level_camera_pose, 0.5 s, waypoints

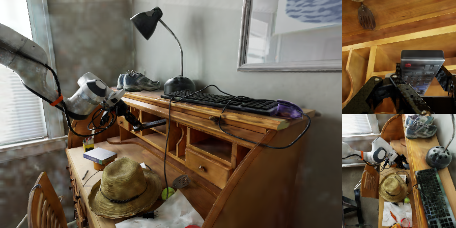R -149 260 859, 69 71 17, -26 2 97, 50. Camera 524, 0 22 98, 100 0 0
R463565465569571517474502597050

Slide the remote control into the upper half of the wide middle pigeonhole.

R470568469567571520471500596036
